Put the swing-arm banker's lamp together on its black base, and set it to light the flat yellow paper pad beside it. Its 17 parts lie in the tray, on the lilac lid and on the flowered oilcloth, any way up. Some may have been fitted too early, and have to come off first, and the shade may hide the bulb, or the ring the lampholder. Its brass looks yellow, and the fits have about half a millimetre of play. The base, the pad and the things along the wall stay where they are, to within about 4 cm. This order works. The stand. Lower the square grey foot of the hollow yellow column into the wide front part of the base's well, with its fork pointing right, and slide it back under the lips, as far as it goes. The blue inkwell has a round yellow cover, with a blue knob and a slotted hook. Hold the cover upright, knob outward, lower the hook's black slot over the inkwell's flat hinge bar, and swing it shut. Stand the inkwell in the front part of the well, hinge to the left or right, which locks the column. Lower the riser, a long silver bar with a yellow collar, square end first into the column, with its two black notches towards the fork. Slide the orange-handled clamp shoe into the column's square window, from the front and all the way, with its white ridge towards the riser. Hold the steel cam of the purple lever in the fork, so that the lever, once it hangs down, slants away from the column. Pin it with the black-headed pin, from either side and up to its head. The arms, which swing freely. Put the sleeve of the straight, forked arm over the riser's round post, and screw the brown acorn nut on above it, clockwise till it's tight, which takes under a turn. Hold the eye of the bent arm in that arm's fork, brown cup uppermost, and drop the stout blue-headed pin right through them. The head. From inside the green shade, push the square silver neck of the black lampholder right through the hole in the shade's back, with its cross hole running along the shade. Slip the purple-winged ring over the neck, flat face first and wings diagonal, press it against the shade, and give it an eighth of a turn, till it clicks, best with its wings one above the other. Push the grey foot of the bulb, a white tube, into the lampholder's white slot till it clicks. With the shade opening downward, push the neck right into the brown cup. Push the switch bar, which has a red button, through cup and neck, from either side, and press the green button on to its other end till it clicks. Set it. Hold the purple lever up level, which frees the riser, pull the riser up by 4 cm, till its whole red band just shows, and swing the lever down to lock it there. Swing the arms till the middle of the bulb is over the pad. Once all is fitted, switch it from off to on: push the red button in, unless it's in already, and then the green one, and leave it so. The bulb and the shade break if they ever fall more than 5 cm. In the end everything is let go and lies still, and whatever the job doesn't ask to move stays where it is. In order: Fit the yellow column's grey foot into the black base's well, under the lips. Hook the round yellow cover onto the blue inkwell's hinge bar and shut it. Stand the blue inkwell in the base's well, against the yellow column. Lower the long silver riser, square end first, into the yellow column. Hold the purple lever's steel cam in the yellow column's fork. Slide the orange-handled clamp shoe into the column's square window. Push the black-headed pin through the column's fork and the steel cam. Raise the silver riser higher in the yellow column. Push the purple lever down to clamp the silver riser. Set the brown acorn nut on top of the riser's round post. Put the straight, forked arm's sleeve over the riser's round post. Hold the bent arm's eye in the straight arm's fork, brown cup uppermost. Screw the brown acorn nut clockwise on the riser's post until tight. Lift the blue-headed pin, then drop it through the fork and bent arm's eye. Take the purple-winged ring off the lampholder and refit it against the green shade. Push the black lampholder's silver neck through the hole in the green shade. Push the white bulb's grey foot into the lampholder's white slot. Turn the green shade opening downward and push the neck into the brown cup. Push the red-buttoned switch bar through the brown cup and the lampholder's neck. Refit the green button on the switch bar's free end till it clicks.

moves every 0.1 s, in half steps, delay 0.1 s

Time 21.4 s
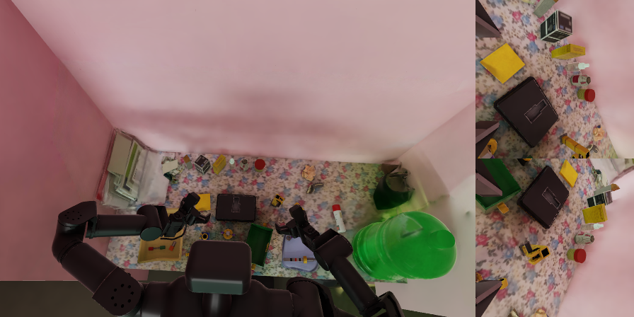C567 R554814316465574558586500551107e610742214 L461814328541574553579501438107e371721281

R501504496e531446542
R501502496e528446545
R503504497e526444548
R501504496e521446549
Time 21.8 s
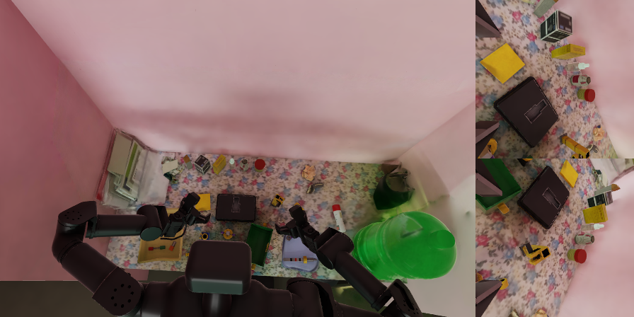C567 R554814315465574558586501552107e616731222 L461814328541574553579501438107e371721281

R503502497e517446551
Re511454548
R506500503e507466535
R506496506
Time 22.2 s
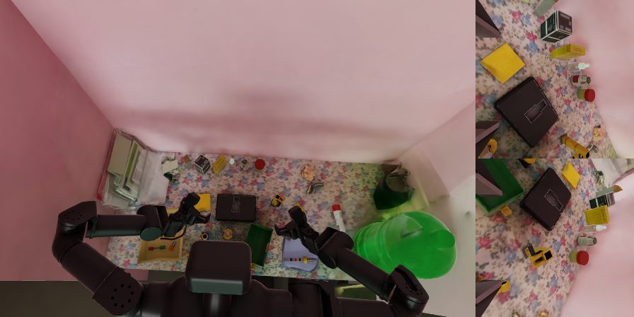C567 R554815314465574557585501552107e619722231 L461814328541574553579501438107e371721281

R504494507
R503498503
hold
hold
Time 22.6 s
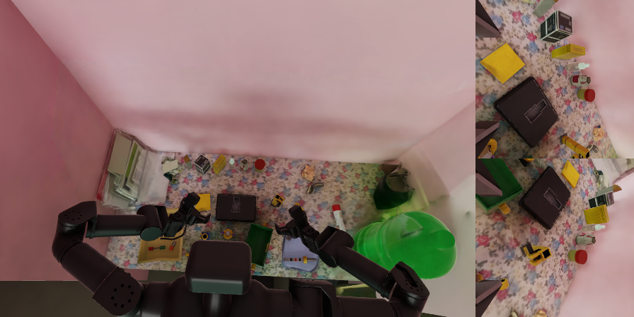C567 R554814315465574557585500552107e619721233 L461814328541574553579501438107e371721282

hold
R509518520506486506460 L497506483496512510460
R514538540514472511460 L494512466494524520460
R521550547516470513460 L496512459496530524460
R517550545514472514465 L496512459497530523460
